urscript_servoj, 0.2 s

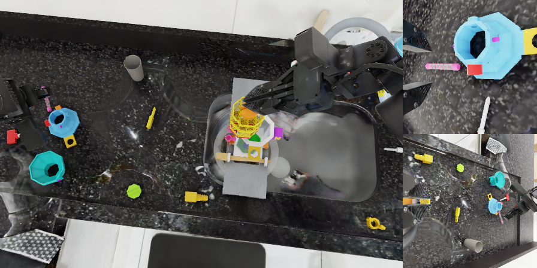R joints -51 -44 44 -117 -23 53 66, 424 -26 307, -3 70 -71, 100 4 0, 7. L joints -36 66 -48 -69 -77 -34 -30, 485 578 61, 44 25 -86, -50 87 0, 47. Camera 160 48 884, 31 4 -95, 12 -99 0
servoj([-0.8898, -0.7700, 0.7610, -2.0501, -0.4030, 0.9170, 1.1435]) # right
rq_move(239) # right
servoj([-0.6244, 1.1562, -0.8309, -1.1988, -1.3406, -0.5861, -0.5227]) # left
rq_move(140) # left

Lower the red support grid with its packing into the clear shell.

servoj([-0.8592, -0.8199, 0.7246, -2.0513, -0.4210, 0.8811, 1.1525]) # right
rq_move(255) # right
rq_move(142) # left
